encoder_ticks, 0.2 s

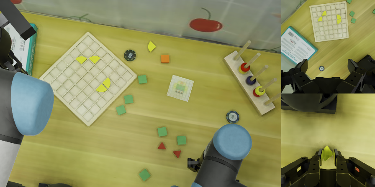R joints -200 -122 160 -118 -95 156, 167 -170 43, -20 -2 -98, -8 100 0, 23. L joints -188 -115 114 -89 -91 34, 325 314 331, 0 -2 -100, -67 -74 1, 85. Camera 138 15 1012, 23 3 -97, 13 -99 0
-224,661,3870,709,968,3823,23,-93,736,3349,1034,1011,2436,85

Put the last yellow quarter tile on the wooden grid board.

-109,745,3811,692,987,3925,13,-93,736,3349,1034,1011,2436,85
